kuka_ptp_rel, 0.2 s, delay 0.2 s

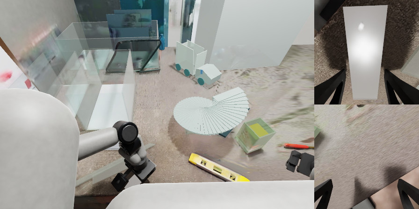R joints 37 16 57 -141 58 89 20, 270 -439 98, 35 -23 -91, -54 -84 0, 89. L joints -22 51 -59 -117 -110 -70 -35, 304 129 18, 0 0 -100, 69 72 0, 53. Torso joints 703. Base. Camera 65 58 650, 70 1 -71, -1 -100 -2

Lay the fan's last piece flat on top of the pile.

L: PTP_REL {A1 -1.31, A2 -0.25, A3 -2.03, A4 1.30, A5 -0.05, A6 1.28, A7 0.61}
L: GRIP(54.7)
